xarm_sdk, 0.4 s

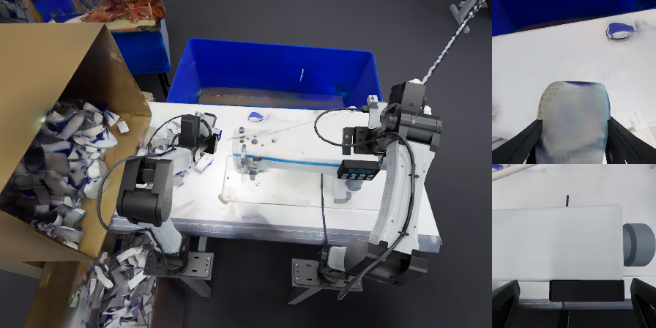R 274 -273 312, 48 0 -88, 1 -100 1, 98. L 436 180 95, 76 -20 -62, -25 -97 1, 51. Camera -170 8 905, 52 4 -85, 7 -100 0
right.set_servo_cartesian([273.6, -273.4, 311.8, 179.5, -28.8, 1.0])
right.set_gripper_position(850)
left.set_servo_cartesian([436.3, 179.6, 95.3, 178.9, -51.7, -13.5])
left.set_gripper_position(446)

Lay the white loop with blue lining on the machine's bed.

right.set_servo_cartesian([273.6, -273.4, 311.9, 179.5, -28.8, 1.0])
left.set_servo_cartesian([375.4, 172.0, 101.7, 179.2, -53.8, -32.7])
left.set_gripper_position(415)
